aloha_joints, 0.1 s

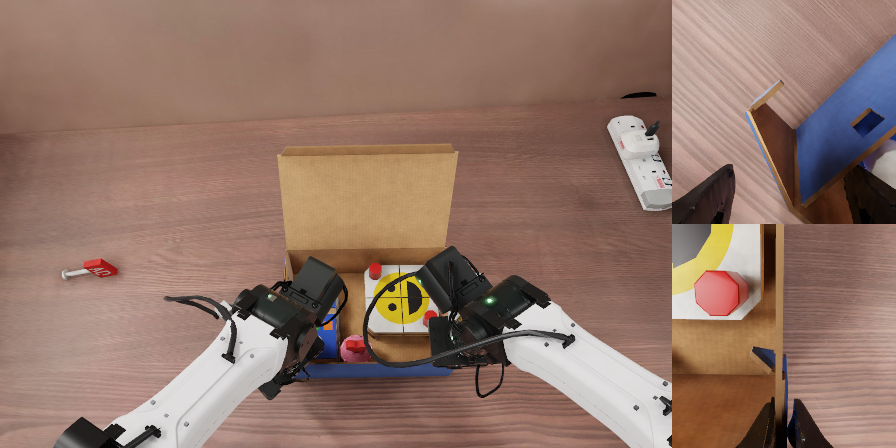R joints 31 85 55 -52 5 31, 241 -122 87, 15 -2 -99, -4 -100 1, 5. L joints -34 88 55 -57 -10 -74, 233 140 88, 12 14 -98, 67 -74 -2, 56. Camera 10 55 898, 49 -1 -87, -4 -100 -1
[-0.587, 1.532, 0.968, -0.990, -0.169, -1.288, 0.58, 0.548, 1.492, 0.954, -0.901, 0.087, 0.544, 0.05]

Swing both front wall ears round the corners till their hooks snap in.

[-0.547, 1.468, 0.917, -0.938, -0.131, -0.906, 0.51, 0.548, 1.492, 0.954, -0.901, 0.087, 0.544, 0.00]
